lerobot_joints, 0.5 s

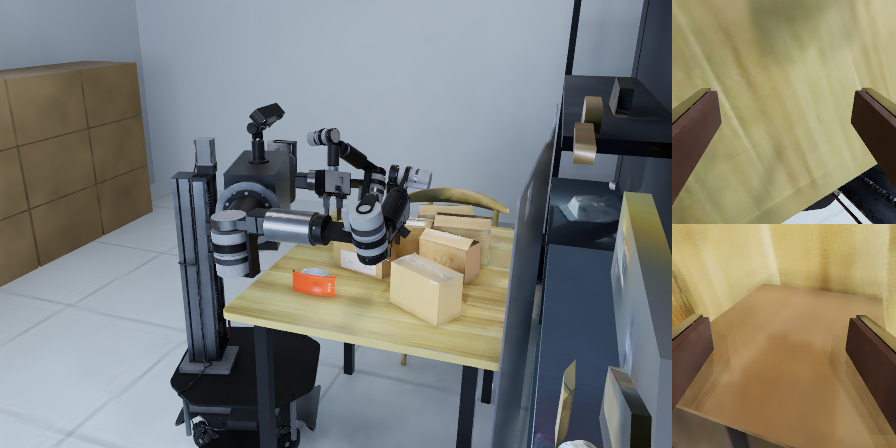R joints 3 70 19 -91 98 88 101, 521 -141 103, 3 37 -93, -47 -81 -34, 56. L joints 1 99 -38 -119 -94 108 -88, 315 81 122, 1 -36 -93, -63 -73 27, 56. Torso joints 372. Base. Head -19 45. Camera 439 -1918 828, -5 94 -34, 100 6 0
{"right_j1.pos": 2.8, "right_j2.pos": 70.1, "right_j3.pos": 18.7, "right_j4.pos": -90.5, "right_j5.pos": 98.0, "right_j6.pos": 88.1, "right_j7.pos": 100.6, "right_grip.pos": 76, "left_j1.pos": 1.1, "left_j2.pos": 99.1, "left_j3.pos": -38.3, "left_j4.pos": -119.1, "left_j5.pos": -94.0, "left_j6.pos": 107.7, "left_j7.pos": -88.1, "left_grip.pos": 75, "t1.pos": 372.0, "forward.pos": 0.0, "left.pos": 0.0, "turn_left.pos": 0.0, "pan.pos": -18.8, "tilt.pos": 44.6}

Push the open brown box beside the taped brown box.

{"right_j1.pos": 3.4, "right_j2.pos": 70.6, "right_j3.pos": 18.3, "right_j4.pos": -95.1, "right_j5.pos": 97.9, "right_j6.pos": 87.2, "right_j7.pos": 106.3, "right_grip.pos": 74, "left_j1.pos": 0.6, "left_j2.pos": 101.1, "left_j3.pos": -35.0, "left_j4.pos": -118.6, "left_j5.pos": -91.1, "left_j6.pos": 103.6, "left_j7.pos": -92.4, "left_grip.pos": 74, "t1.pos": 372.0, "forward.pos": 0.0, "left.pos": 0.0, "turn_left.pos": 0.0, "pan.pos": -18.6, "tilt.pos": 44.5}
